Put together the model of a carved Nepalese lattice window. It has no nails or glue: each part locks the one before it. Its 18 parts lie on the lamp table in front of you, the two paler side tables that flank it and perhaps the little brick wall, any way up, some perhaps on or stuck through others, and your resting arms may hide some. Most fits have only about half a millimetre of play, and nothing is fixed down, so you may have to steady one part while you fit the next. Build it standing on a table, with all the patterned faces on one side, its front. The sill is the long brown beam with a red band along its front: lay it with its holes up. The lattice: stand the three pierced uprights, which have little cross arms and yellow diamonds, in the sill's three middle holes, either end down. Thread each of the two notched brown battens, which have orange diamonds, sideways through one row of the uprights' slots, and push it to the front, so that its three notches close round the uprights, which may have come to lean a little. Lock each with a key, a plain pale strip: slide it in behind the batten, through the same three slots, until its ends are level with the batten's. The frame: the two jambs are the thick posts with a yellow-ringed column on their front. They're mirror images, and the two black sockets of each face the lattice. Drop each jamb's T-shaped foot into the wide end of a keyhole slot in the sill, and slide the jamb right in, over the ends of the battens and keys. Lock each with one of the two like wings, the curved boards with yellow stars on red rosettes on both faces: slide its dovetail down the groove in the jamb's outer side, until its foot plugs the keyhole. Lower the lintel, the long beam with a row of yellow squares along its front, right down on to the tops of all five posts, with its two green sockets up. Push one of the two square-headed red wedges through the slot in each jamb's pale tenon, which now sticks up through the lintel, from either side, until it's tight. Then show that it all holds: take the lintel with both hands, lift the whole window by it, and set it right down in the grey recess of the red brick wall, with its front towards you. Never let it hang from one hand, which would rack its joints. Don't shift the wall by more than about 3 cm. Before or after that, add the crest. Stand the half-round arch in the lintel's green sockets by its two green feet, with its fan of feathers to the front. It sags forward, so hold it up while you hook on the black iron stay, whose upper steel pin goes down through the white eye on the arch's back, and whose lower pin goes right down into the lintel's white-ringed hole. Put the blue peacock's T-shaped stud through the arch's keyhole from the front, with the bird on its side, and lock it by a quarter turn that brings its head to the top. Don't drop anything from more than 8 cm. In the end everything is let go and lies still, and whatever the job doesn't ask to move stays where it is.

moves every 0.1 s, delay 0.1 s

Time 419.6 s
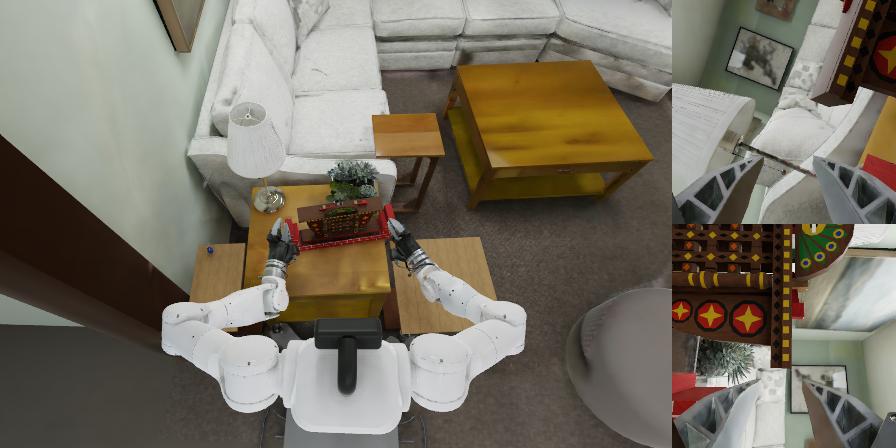C560 R553791419450500586500400500037e611733304 L450786414505497600540592501036e402733303

L478499497499494491500e495502488
L477502497499494492500
L470503496498492488500
L473501497499493491500
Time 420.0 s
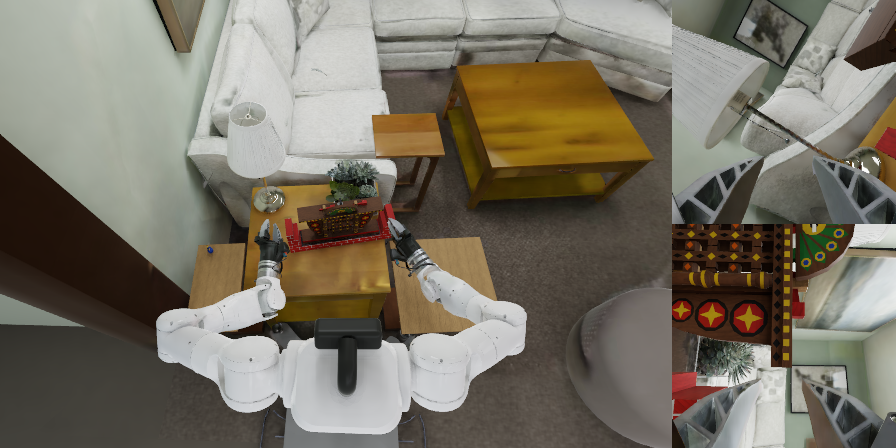C560 R553791418450500586500400500037e611733304 L438786413493500600554584504036e400733299

L474501497499494491500
L468504496498492489500
L470503497499493491500
L472504497499493491500
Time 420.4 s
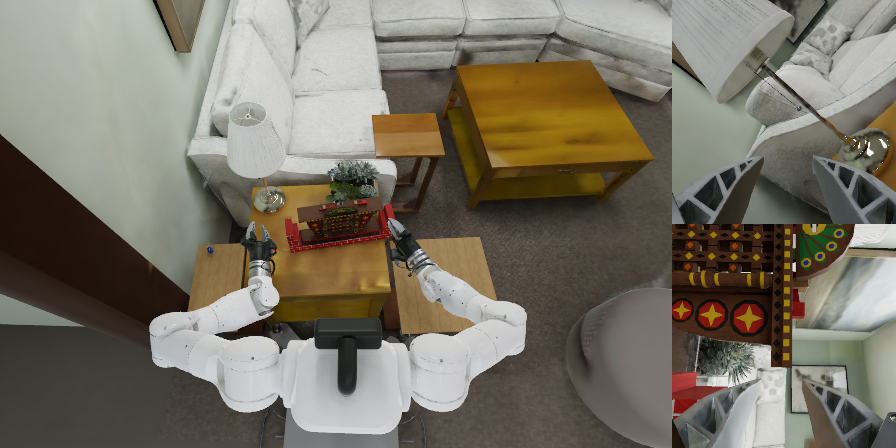C560 R553791418450500586500400500037e611733304 L426787412483504598566575508036e398731296

L466507496498492489500
L469506497499493490500
L469508497499493491500e497499491
L467511496499493490500
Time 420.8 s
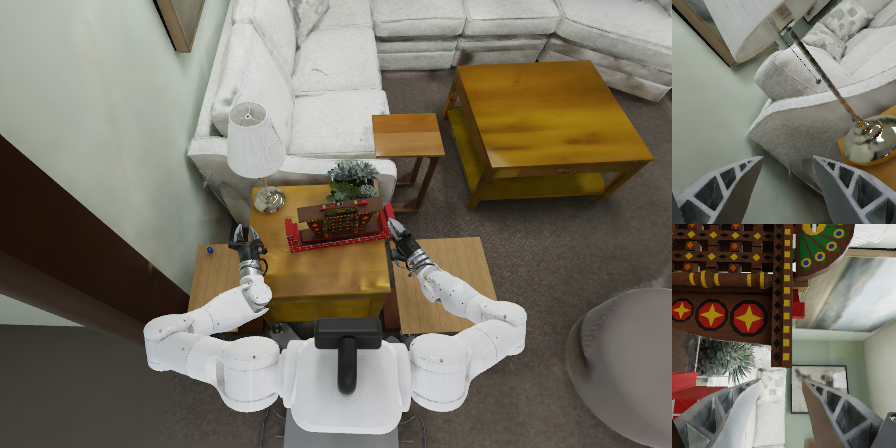C560 R553791418450500586500400500037e611733304 L414789411474509596575565514036e396730293

L467510496499493491500
L468512496498492491500
L467513497498492489500
L471512497499493490500
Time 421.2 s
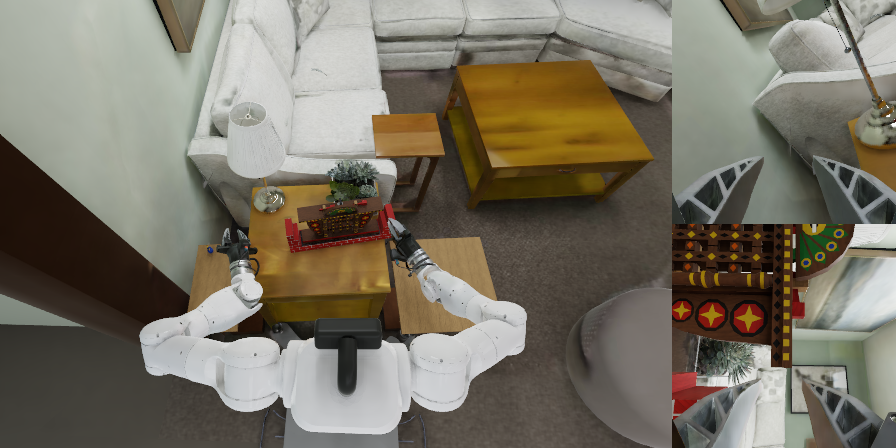C560 R553791418450500586500400500037e611733304 L401795409466517592582553521036e395729291

L470514497499493491500
L470518497498492489500
L472516497499493491500
L474517498499493491500
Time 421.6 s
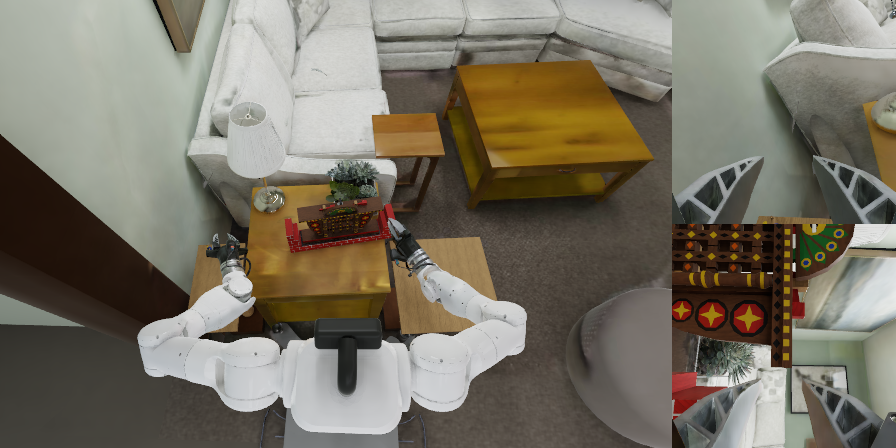C560 R553791418450500586500400500037e611733304 L389801408459525588587540529036e395729290

L473524497498492489500
L478519499499493491500
L480522499499493491500
L480527498499492489500
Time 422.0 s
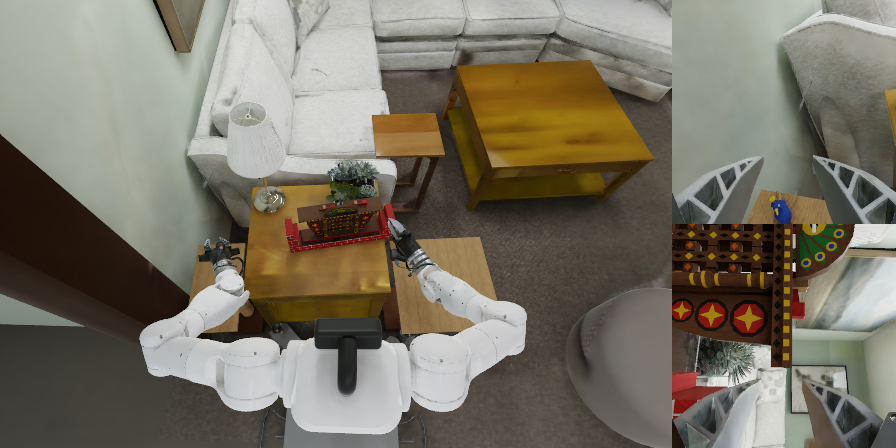C560 R553791418450500586500400500037e611733304 L380810407454533583588528538036e396730291

L482524498499493490500e507513500
L485526499499493491500e508515501
L486531497498492490500
L488530498498493490500
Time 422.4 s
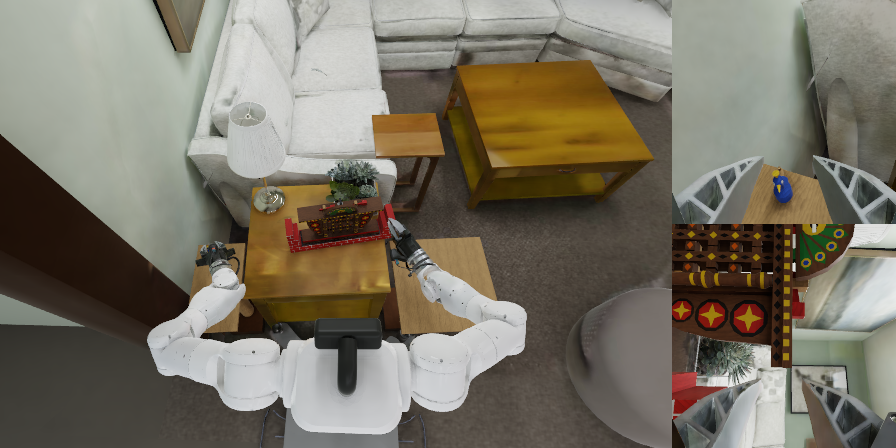C560 R553791418450500586500400500037e611733304 L373821407452542577587515547036e399735292

L492515500499496495500
L495512500500497496500
L498515501500497495500
L497515500499496496500
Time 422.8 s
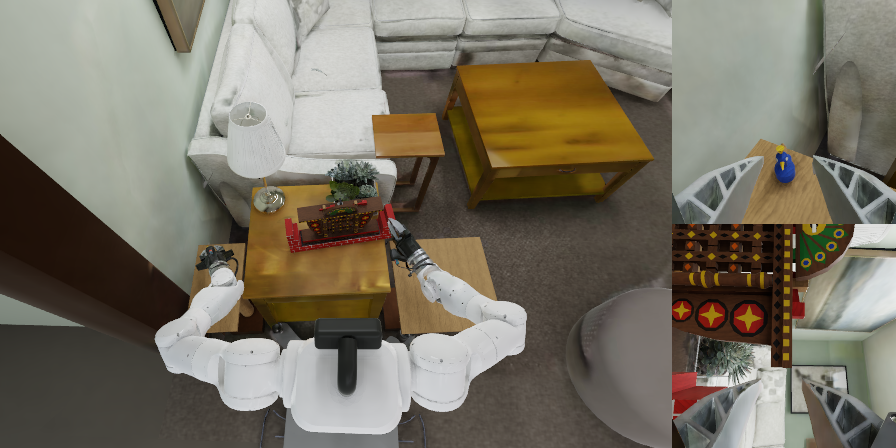C560 R553791418450500586500400500037e611733304 L370829406451548573585508552036e401739294

L498513500499497496500
L499509502500498497500
L498507501500498498500
L499506501
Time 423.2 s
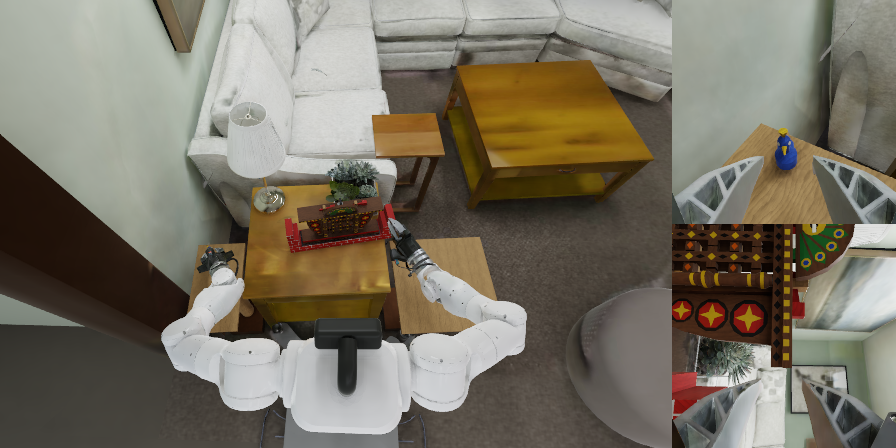C560 R553791418450500586500400500037e611733304 L370834406451551570583505555036e404741295

L499505501500499498500
L499505501
L499505502500498498500
L499505501
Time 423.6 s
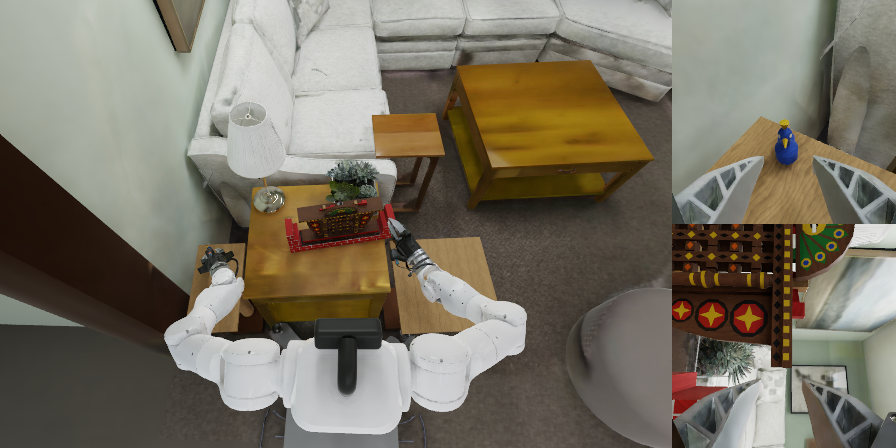C560 R553791418450500586500400500037e611733304 L369837406451553569582503557036e405743296

L500502502
hold
hold
hold
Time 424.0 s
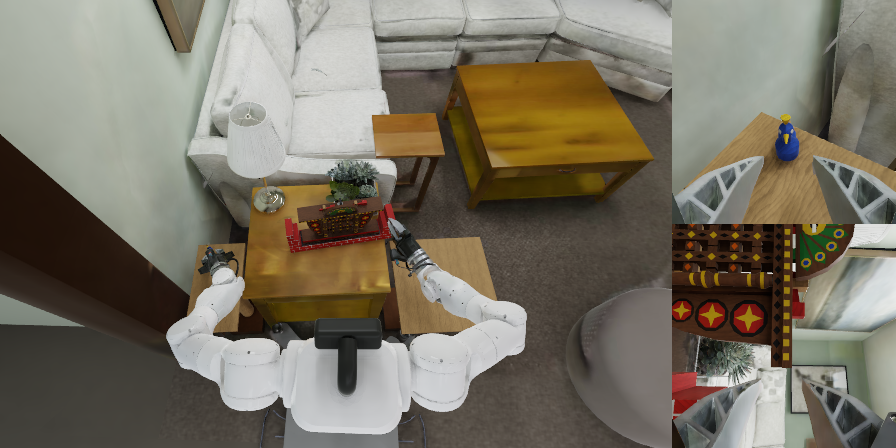C560 R553791418450500586500400500037e611733304 L369838406450553569582502557036e407744297

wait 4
L495504506502500500500
L490509512503501500500
L489510511
L489507510
L492506510
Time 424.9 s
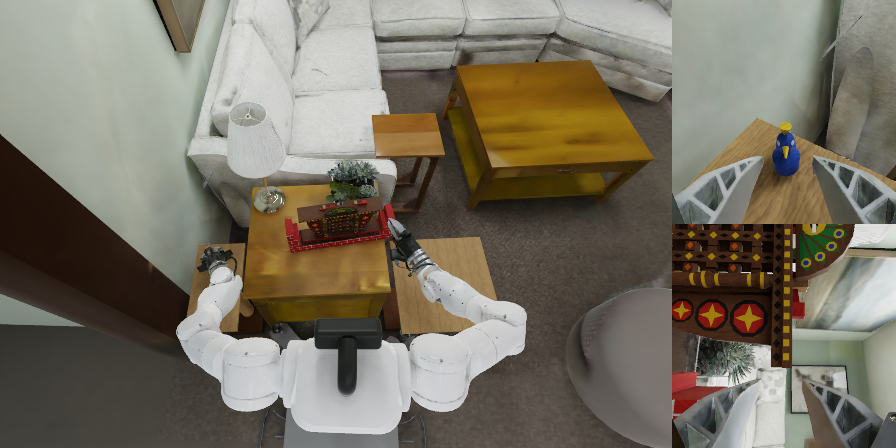C560 R553791418450500586500400500037e611733304 L366841410451551571583500556036e411747301

L492506509
L495504505500500501464
L498501501500500501464
L500501500500500500478
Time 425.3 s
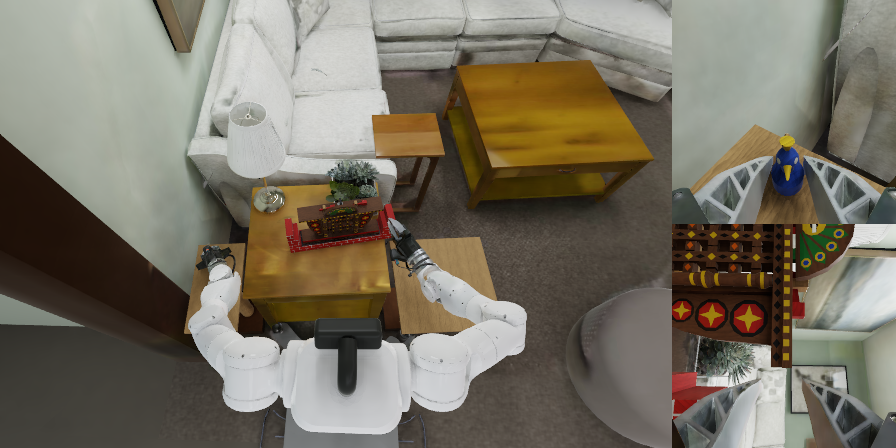C560 R553791418450500586500400500037e611733304 L364842413451551571582500557022e417749306

L501501500500500500480
L500500500500500500480
L500501499500500500480
L500496499
L500492499
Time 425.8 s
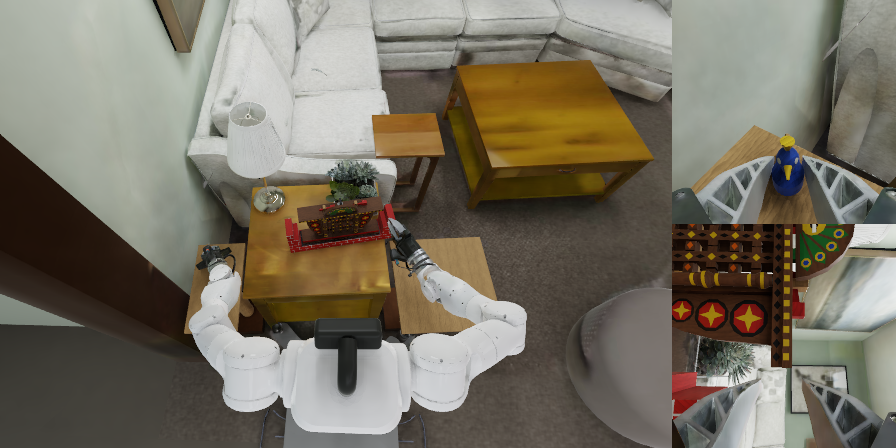C560 R553791418450500586500400500037e611733304 L364842414451551571582500557021e416748305

L500481499
L500473498
L500481499
L501495499
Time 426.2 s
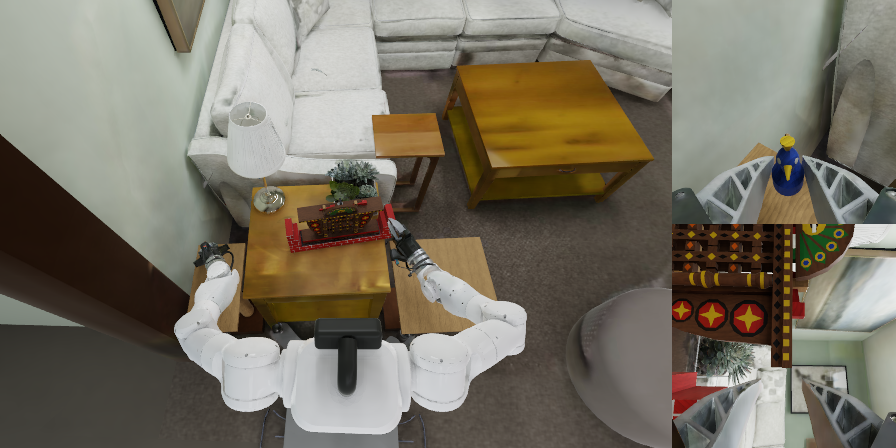C560 R553791418450500586500400500037e611733304 L364834414451550571582500557021e409744301

L501502498
L500502498
L500502498
L500502498
L500502498
L500502498
hold
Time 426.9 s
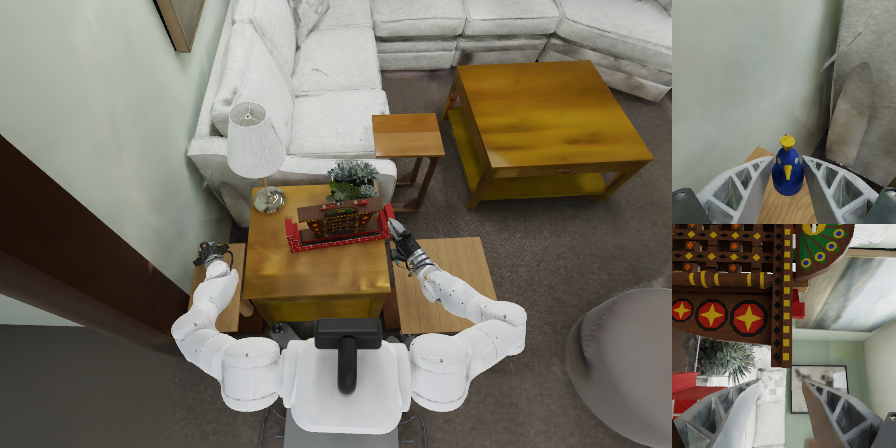C560 R553791418450500586500400500037e611733304 L364834413451551571582500557021e408743300

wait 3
L513493496501501497490
L526487493504503493490
L532483492505504491490
L519490493503502495490
